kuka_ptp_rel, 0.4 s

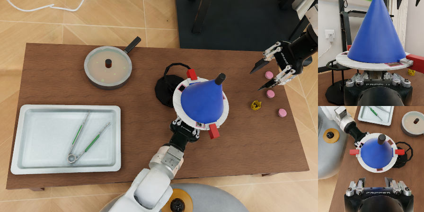R joints 32 37 -73 91 27 -22 -75, 475 -199 509, -5 31 -95, 98 18 0, 49. L joints 68 -72 12 -90 -12 -5 -6, 471 -88 335, 80 -57 -15, -58 -81 1, 27. Camera 158 198 1068, 39 -20 -90, -10 -98 18

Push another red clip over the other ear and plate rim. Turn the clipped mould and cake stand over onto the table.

R: PTP_REL {A1 5.32, A2 13.65, A3 -0.39, A4 -6.26, A5 3.02, A6 5.56, A7 -6.85}
R: GRIP(50.3)
L: GRIP(11.6)
